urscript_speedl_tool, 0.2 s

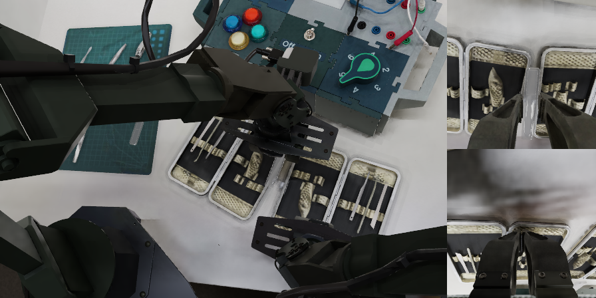R 4 696 78, 0 96 29, -96 -8 26, 0. L -32 649 193, 0 100 -2, 94 -1 -35, 14. Camera 712, -18 94 29, 98 18 0

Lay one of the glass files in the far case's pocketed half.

speedl(in_tool([0.003, 0.001, -0.001, 0.00, 0.00, 0.00]), a=5) # right
rq_move(255) # right
speedl(in_tool([-0.015, 0.091, 0.016, 0.00, -0.01, 0.05]), a=5) # left
rq_move(223) # left
